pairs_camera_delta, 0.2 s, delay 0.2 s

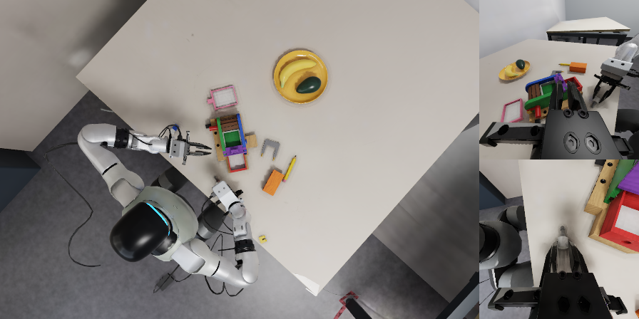R -70 94 1311, -44 -56 70, 81 -59 4, 18. L -101 -29 1166, 97 12 19, -15 98 16, 9. Camera 1327, 0 -4 -100

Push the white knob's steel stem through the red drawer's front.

R: position x=+12 y=+25 z=-30 rotation rx=+1.3 ry=-0.6 rz=+2.8 grip=-18 | L: position x=+20 y=+6 z=-4 rotation rx=-9.3 ry=-7.9 rz=-13.6 grip=-1
